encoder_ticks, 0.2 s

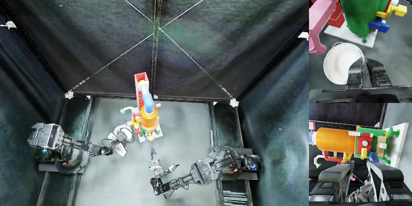R joints 23 40 6 -80 100 -137, 37 -18 129, 99 17 2, 4 -9 -100, 23. L joints 0 -2 59 107 30 -140, 107 136 54, 49 -59 -65, -75 -66 4, 3. Camera -207 7 1226, 44 -2 -90, 4 -100 4
2308,2498,2121,1133,3188,485,23,2053,2023,2718,3264,2387,450,3

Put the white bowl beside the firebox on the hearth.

2308,2498,2121,1133,3188,485,24,2050,2025,2720,3242,2388,465,0
